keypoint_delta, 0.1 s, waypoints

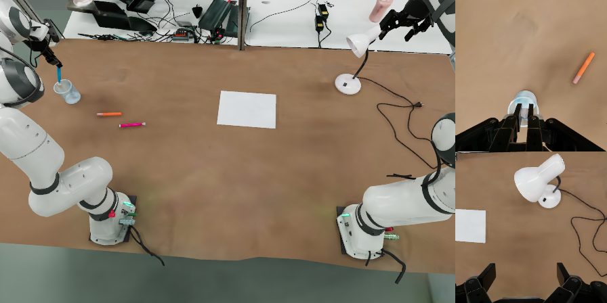R 571 677 736, -6 100 4, 100 6 -1, 88. L -782 931 868, 9 100 4, 55 -1 -83, 13. Camera 1169, -1 91 41, 100 1 0

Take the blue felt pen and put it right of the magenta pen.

R441522487505501503496499503 L537502491481501503487500482
